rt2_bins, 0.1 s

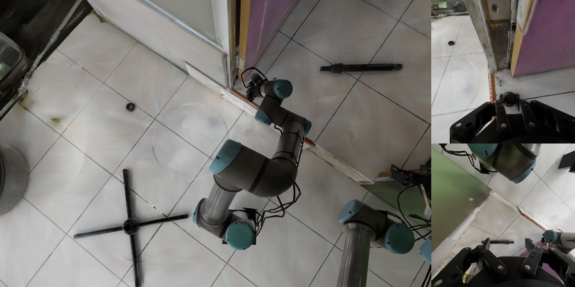R 262 -229 590, 48 0 -88, 1 100 1, 87. L 675 242 205, 31 34 -89, 74 -67 0, 31. Camera 196 344 1480, 16 6 -99, 1 -100 -6

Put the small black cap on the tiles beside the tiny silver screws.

0 128 128 128 128 128 128 1 128 128 128 128 128 128 254
